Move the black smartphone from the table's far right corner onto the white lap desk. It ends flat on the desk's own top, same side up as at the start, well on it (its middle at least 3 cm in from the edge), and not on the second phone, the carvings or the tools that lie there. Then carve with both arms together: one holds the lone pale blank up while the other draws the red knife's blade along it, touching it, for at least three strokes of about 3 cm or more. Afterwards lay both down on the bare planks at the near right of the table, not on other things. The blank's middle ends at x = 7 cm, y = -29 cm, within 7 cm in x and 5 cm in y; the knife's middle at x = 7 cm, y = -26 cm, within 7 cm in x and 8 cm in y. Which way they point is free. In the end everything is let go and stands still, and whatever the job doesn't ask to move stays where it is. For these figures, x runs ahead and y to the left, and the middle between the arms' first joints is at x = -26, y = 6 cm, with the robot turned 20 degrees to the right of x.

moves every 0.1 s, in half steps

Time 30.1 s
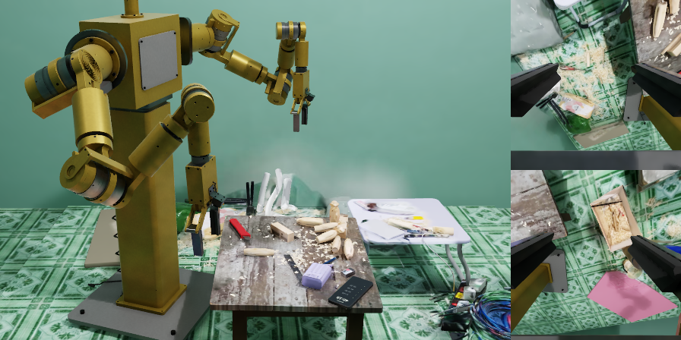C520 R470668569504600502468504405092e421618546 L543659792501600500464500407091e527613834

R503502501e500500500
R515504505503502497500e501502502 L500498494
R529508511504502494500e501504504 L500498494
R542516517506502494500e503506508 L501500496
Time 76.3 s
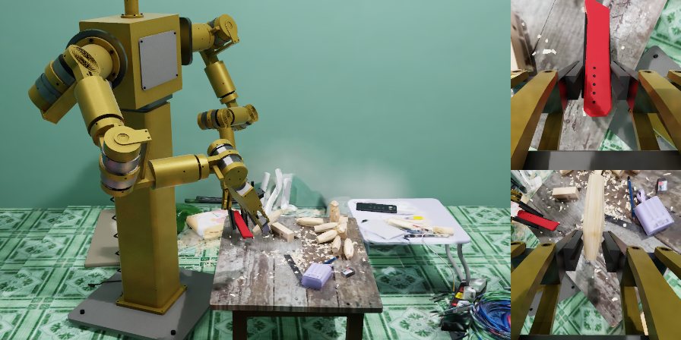C520 R504685638527579555564527428026e425610544 L486719705513594468407500462031e491644799

R498480477502496493490e482486479
R500492489e492494490
hold
hold
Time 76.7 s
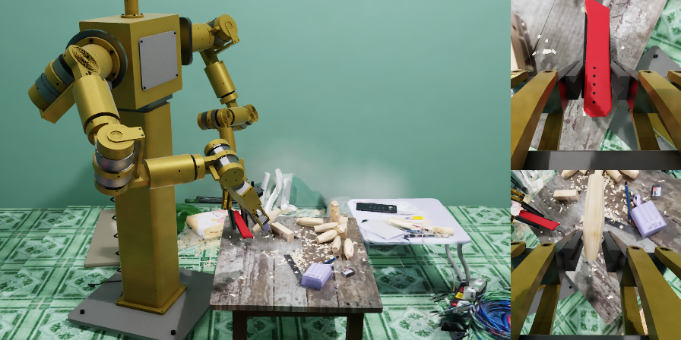C520 R504683636529578555565526429026e423608542 L486719705513594468407500462031e491644799

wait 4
L501502497e501500502
L501502491496500501490e502500506
L501502480492502503490e503500509
L503506473490502502490e506500511
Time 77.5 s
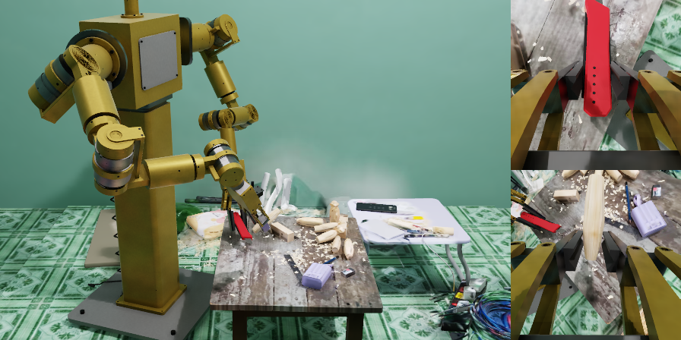C520 R504683636529578556565526429026e423608542 L486719701511592463407497464031e492644800

L505508466488500502490e506498511
L505508460485500505490e507498514
L505504456483500506490e508498516
L509504454481500505490e511498517
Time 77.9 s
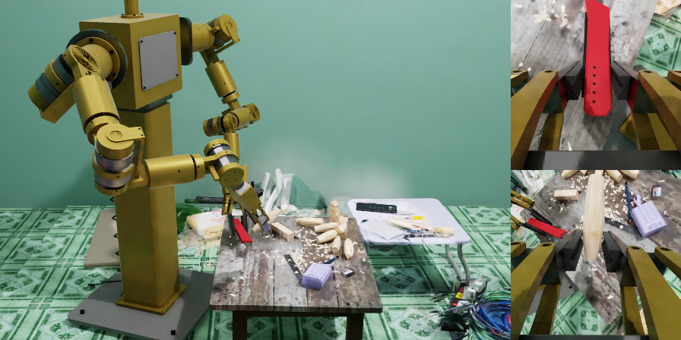C520 R504683636529578556565526429026e423608542 L486720690508587452407488465031e494643803

L509500450479502506490e512498521
L513498453479504506490e510498522
L515494452477502506490e511498524
L514490457475502507490e513496523
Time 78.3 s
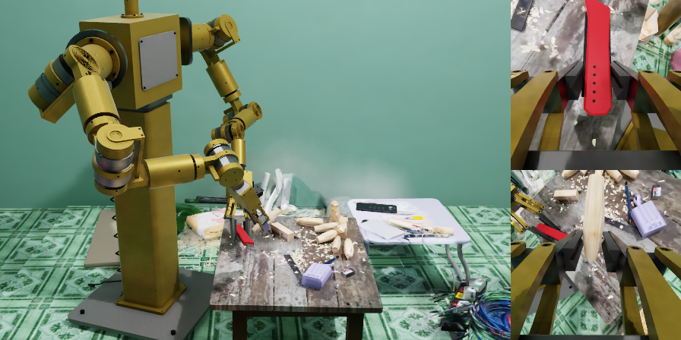C520 R504683636529578556565526429026e423608542 L487717678502577436407477470031e496643807

L515486460474504505490e513496525
L517482466476506504490e511496524
L515476471476506504490e510496522
L515474477476506504490e511494524
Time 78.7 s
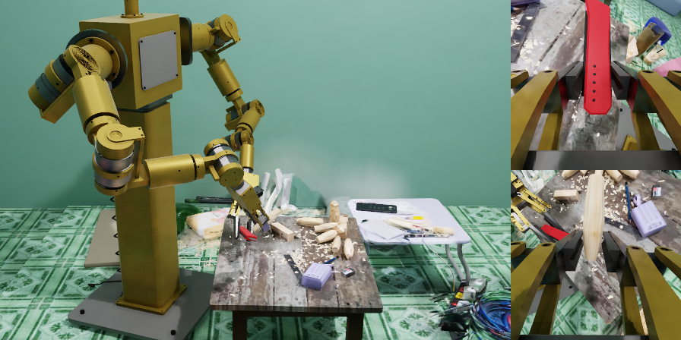C520 R504683636529578556565526429026e423608542 L490712670496562422407469480031e498642812

L513472483476506504490e513494523
L513470489479506506490e510494522
L509470497480508503490e510494522
L511466500480506503490e510494522
